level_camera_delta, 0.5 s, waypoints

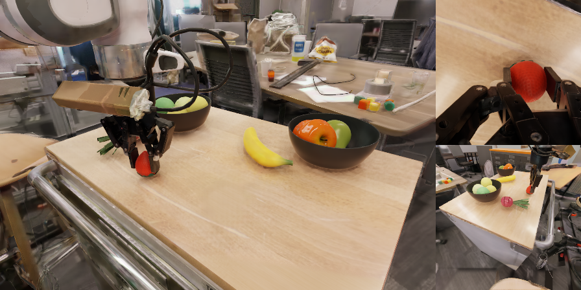R -147 263 427, 0 100 0, -94 0 34, 40. Camera 292, -2 47 88, 100 3 0

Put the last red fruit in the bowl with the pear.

R518461501501493499460
